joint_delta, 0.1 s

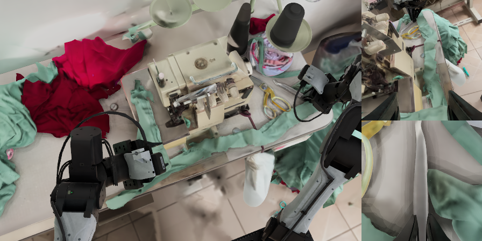R joints -50 130 95 -54 -30 -87, 342 -502 14, 39 32 -86, 62 -79 -1, 10. L joints -22 80 65 -35 51 62, 269 -20 245, 9 -87 -48, -95 6 -30, 46. Camera 62 7 1059, 31 -12 -94, -35 -94 0

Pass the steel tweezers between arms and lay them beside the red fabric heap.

R476513507474408449490 L500500500500500500499
